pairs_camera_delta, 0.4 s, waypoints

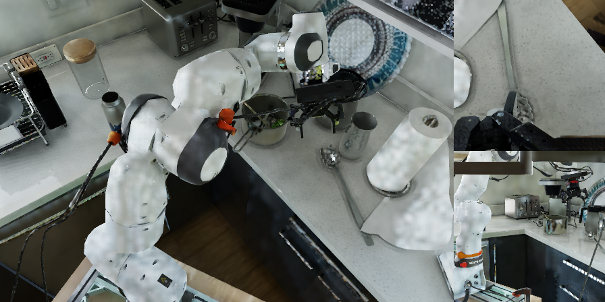R 268 -47 1011, 19 87 45, -98 15 13, 88. Camera 971, 0 -60 -80

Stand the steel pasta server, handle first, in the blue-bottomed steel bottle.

position x=+58 y=-23 z=+45 rotation rx=-4.7 ry=-4.4 rz=-7.3
